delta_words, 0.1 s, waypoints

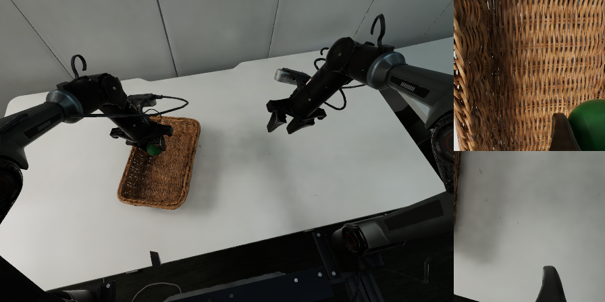R 141 499 339, -39 92 -7, 91 40 14, 55. L -200 553 313, 21 98 -1, 97 -21 -10, 43. Camera 683, 0 88 47, 100 0 0

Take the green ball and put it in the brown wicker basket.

R away 1 cw 1 close 1 L right 2 down 20 away 1 tipleft 1 close 43
